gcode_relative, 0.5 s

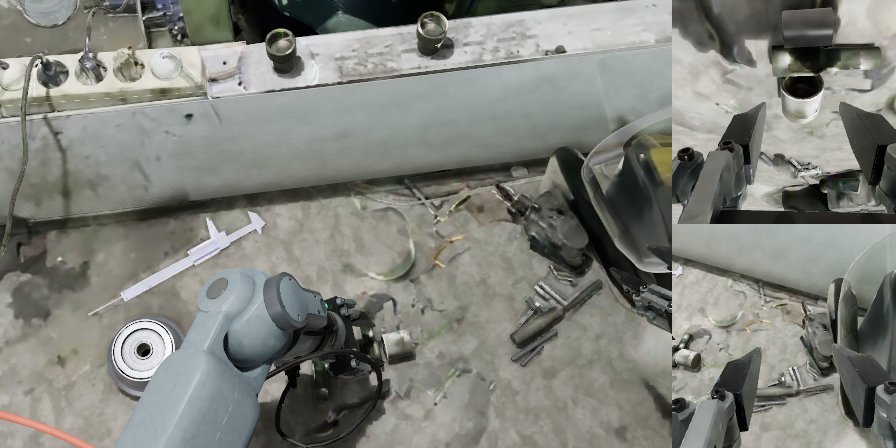R 350 -299 290, 67 25 -70, 35 -94 0, 49. L 367 -28 58, 2 -49 -87, 100 4 0, 48. Camera 111 70 1201, 35 -7 -93, -19 -98 0

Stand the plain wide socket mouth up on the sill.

T1 G91 G1 X0.0 Y0.0 Z0.0 A0.0 B0.0 C0.0 S49.1
T2 G91 G1 X1.0 Y-9.4 Z-15.7 A0.4 B0.0 C0.4 S49.1
